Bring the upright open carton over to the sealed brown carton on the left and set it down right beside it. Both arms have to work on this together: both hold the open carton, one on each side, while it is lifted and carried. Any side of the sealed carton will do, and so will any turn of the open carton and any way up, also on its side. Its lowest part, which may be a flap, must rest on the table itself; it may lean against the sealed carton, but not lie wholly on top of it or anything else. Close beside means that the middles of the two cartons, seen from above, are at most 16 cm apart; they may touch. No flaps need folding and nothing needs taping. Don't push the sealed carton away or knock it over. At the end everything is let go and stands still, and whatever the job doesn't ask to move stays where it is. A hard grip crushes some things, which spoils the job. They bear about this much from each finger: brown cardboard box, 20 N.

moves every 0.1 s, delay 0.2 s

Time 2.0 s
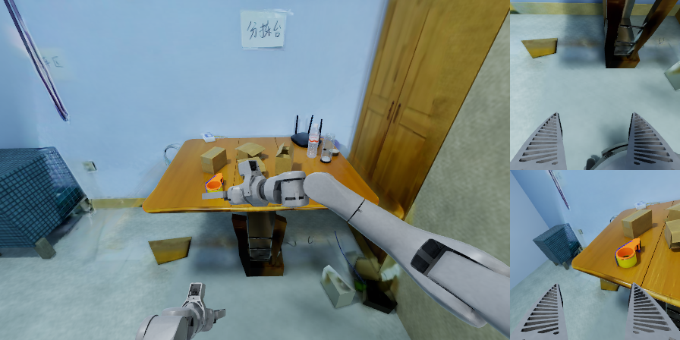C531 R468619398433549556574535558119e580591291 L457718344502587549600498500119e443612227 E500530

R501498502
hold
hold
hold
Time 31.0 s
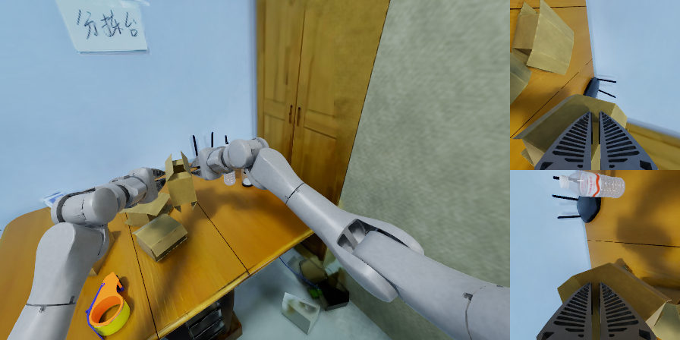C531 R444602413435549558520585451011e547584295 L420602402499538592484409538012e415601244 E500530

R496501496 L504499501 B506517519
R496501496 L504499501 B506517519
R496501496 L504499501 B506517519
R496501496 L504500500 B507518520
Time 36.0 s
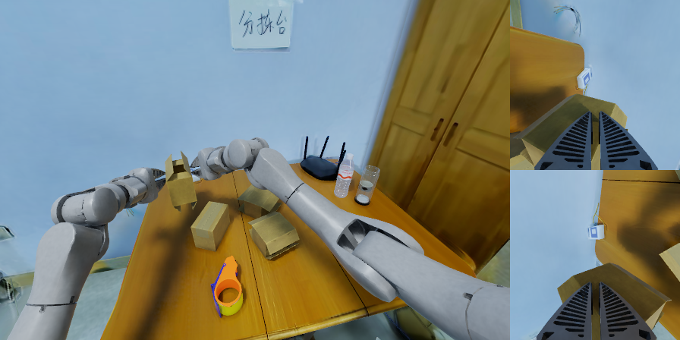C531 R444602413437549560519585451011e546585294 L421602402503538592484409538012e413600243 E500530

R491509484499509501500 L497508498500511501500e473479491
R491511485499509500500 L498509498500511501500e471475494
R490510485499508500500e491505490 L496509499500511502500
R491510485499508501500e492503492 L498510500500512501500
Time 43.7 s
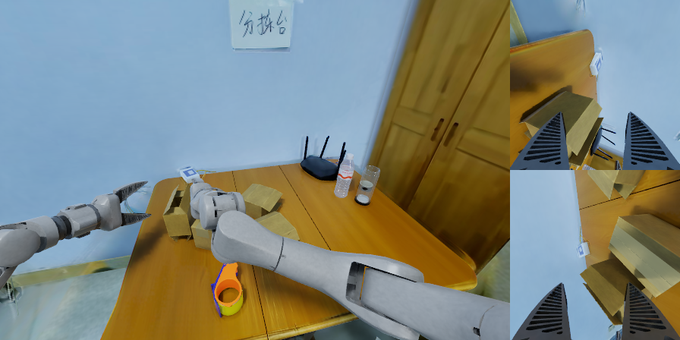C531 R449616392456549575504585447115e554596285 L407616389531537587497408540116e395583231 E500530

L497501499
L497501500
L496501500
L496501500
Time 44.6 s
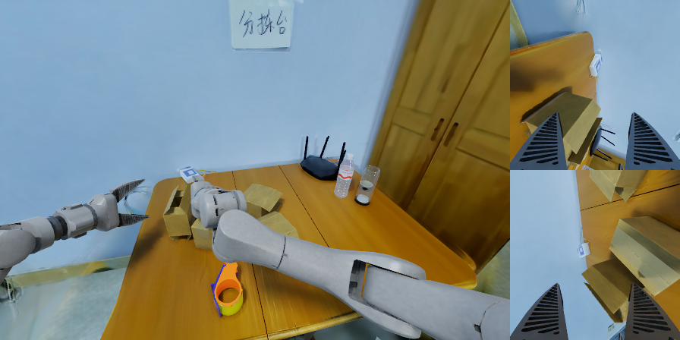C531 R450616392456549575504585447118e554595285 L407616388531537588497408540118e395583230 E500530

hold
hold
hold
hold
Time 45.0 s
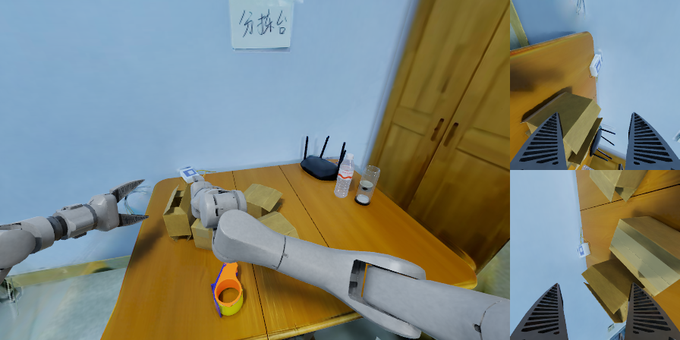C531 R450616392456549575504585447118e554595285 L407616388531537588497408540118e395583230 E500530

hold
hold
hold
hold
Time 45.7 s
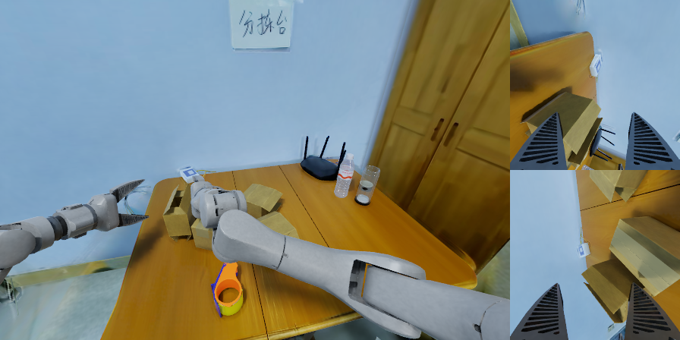C531 R450616392456549575504585447118e554595285 L407616388531537588497408540118e395583230 E500530

done
